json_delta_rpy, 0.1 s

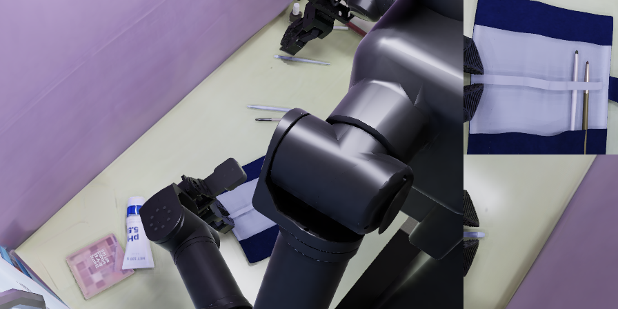R 392 -294 53, 44 25 -86, 49 -87 0, 16. L 226 146 17, -16 -40 -90, -93 36 0, 11. Camera -71 500 1220, 29 -36 -89, -78 -62 0

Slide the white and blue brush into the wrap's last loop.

{"right": {"grip": 0.17}, "left": {"grip": 0.00}}
